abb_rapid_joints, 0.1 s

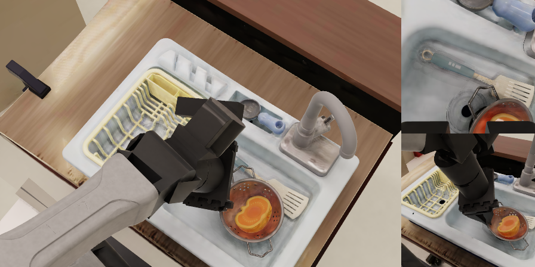R joints -9 61 38 -40 7 -34, 205 -80 67, 41 -19 -89, 32 -88 34, 5. Camera 22 -169 850, 31 22 -93, 59 -81 0
MoveAbsJ [-9.3,61.3,37.9,-40.4,7.0,-34.2], vmax, fine, tool0;
g_MoveTo 5.4;

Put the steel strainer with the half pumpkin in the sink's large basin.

MoveAbsJ [-9.3,62.7,36.5,-37.5,8.3,-32.5], vmax, fine, tool0;
g_MoveTo 0.0;
